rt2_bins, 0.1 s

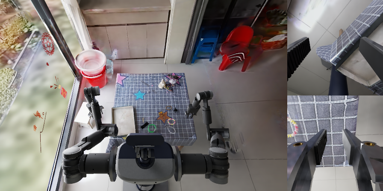R 461 -395 111, 0 -1 -100, -2 -100 1, 27. L 446 413 159, -9 -1 -100, 66 -75 -5, 74. Camera -157 -2 1401, 55 1 -84, 0 -100 -1

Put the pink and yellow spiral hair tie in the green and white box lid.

0 128 148 120 128 127 128 160 128 128 128 128 128 128 5
